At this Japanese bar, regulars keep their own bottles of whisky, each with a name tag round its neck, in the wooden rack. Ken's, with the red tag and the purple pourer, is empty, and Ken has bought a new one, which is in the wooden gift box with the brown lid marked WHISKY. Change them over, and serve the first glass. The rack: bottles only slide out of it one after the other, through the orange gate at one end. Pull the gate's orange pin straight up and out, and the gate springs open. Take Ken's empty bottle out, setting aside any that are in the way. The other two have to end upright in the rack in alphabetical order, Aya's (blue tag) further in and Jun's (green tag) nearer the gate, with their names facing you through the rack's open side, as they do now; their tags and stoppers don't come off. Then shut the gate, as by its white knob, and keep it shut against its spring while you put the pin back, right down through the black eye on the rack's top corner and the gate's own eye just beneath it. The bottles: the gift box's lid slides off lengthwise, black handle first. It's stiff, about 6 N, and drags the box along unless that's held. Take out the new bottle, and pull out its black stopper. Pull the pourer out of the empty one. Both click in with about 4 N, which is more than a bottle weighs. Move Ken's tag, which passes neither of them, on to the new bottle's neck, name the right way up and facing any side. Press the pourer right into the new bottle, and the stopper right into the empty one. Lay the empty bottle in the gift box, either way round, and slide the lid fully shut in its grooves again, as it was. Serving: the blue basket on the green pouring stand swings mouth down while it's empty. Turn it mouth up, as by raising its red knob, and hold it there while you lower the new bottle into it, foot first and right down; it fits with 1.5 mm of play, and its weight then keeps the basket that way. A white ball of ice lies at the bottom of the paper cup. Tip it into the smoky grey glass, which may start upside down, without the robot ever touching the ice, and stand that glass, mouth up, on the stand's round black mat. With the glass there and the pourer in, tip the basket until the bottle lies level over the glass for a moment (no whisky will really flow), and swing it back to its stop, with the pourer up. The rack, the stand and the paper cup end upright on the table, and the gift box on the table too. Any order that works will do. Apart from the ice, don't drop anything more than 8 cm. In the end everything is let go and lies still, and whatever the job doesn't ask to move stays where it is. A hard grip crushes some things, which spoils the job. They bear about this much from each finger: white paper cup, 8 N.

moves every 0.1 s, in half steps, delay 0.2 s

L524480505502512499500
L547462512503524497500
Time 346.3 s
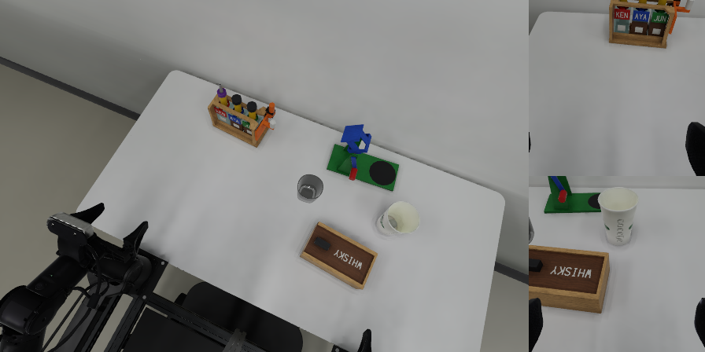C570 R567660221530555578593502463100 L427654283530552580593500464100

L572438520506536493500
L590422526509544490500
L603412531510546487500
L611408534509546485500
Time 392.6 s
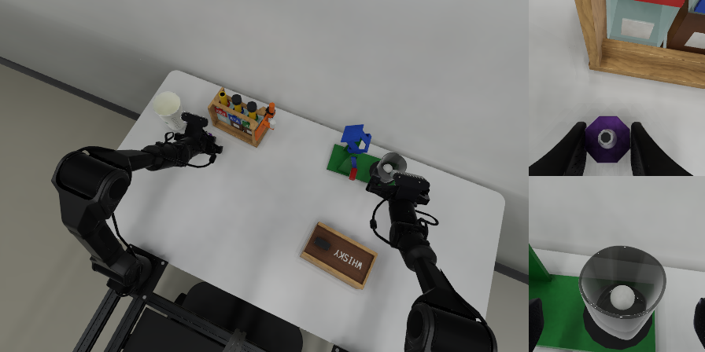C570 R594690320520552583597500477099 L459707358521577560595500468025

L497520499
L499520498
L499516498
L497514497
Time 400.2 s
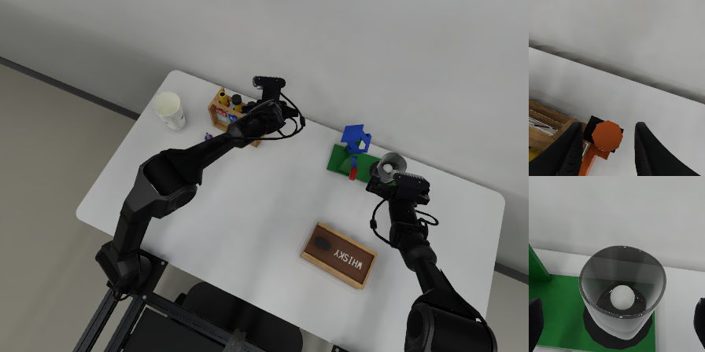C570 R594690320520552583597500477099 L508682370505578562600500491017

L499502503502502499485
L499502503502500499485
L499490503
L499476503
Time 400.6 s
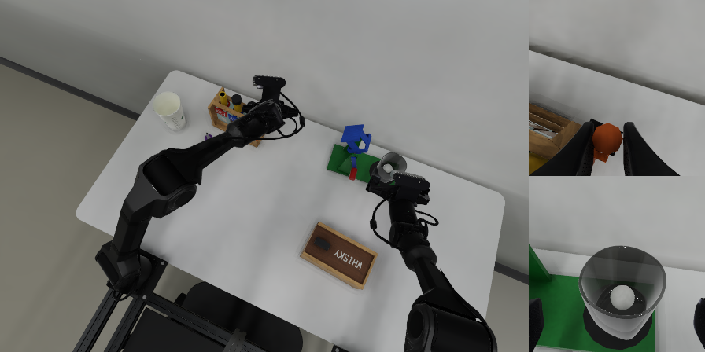C570 R594690320520552583597500477099 L508682371506578562600500490016

L500466500
L500454500
L500460500
L500468500
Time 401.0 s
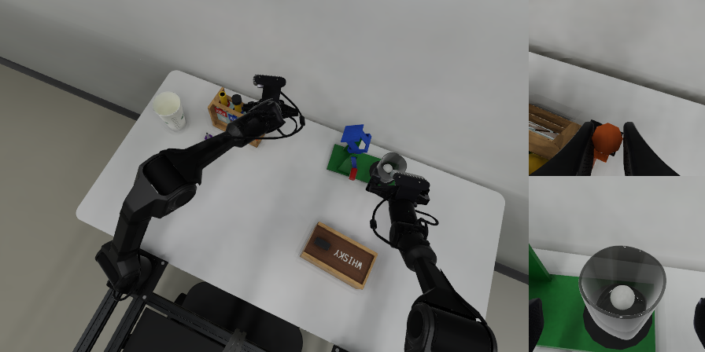C570 R594690320520552583597500477099 L508680371505578562599501490016

L502474499
L500476500
L500476500
L502478499
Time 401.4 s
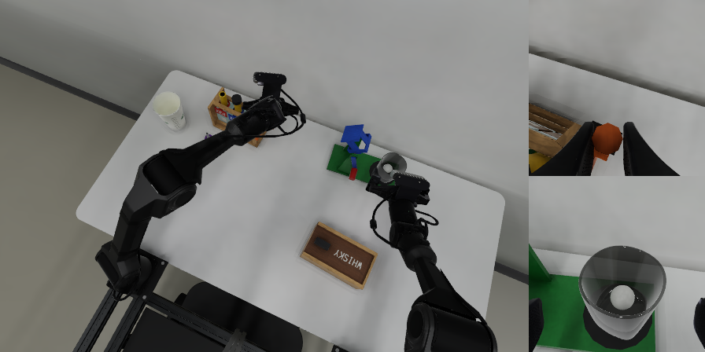C570 R594690320520552583597500477099 L508680371505579562599501490016

L500480500
L500484500
L502486499
L502490499
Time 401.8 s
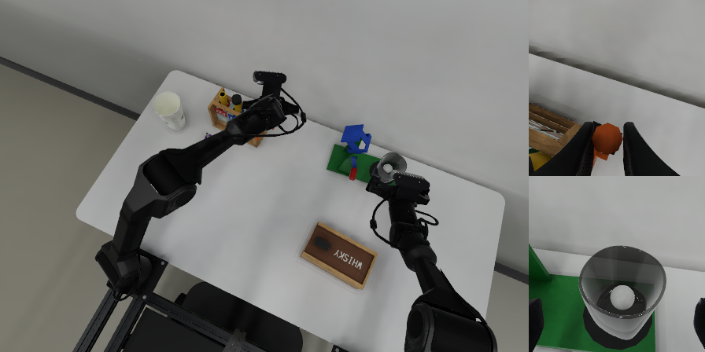C570 R594690320520552583597500477099 L508678371505578562600501491016

hold
hold
hold
hold
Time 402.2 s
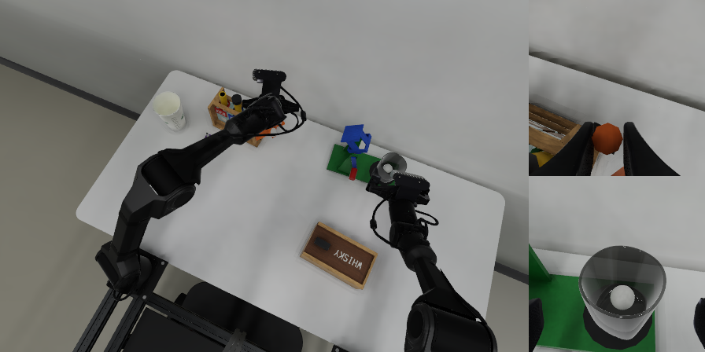C570 R594690320520552583597500477099 L508677371505578562600501491016

hold
hold
hold
hold
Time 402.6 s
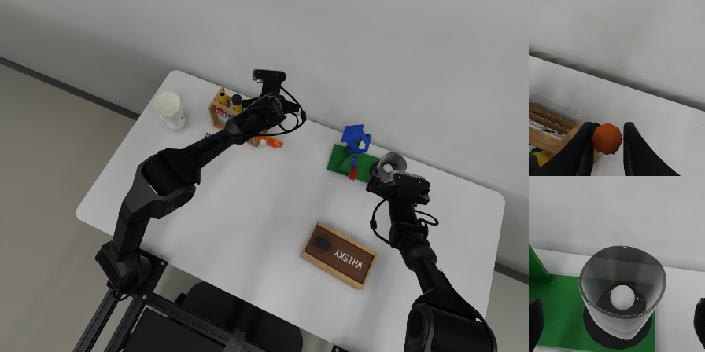C570 R594690320520552583597500477099 L508677371505578562600501491016

hold
L500514500
L500526500
L499536503
L499546503
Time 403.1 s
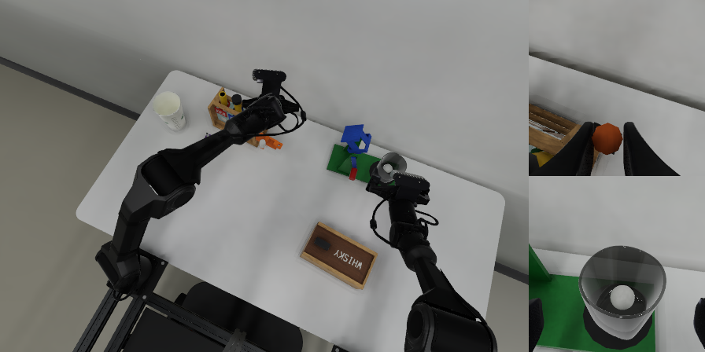C570 R594690320520552583597500477099 L508677371506578562600501490016

L501538502
L501530502
L499524503
L499524503
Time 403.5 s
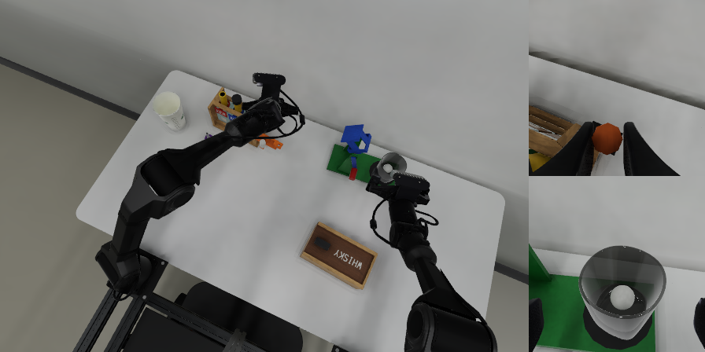C570 R594690320520552583597500477099 L508680371506577563600500490016

L499524503498500501515
L499522503498500501515
L498516501498500501511
L493512494
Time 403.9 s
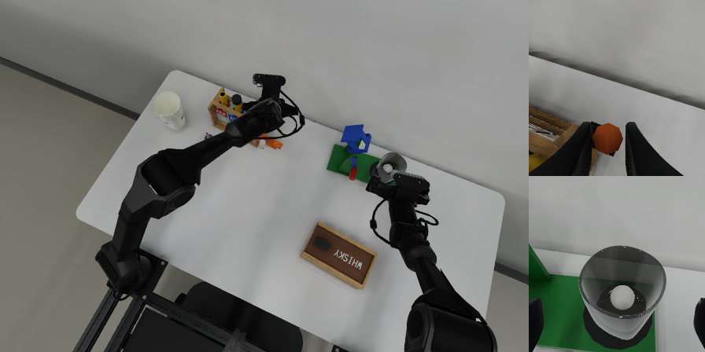C570 R594690320520552583597500477099 L509681372508577564599499489029

L492508492
L495504494
L494476476
L494448461
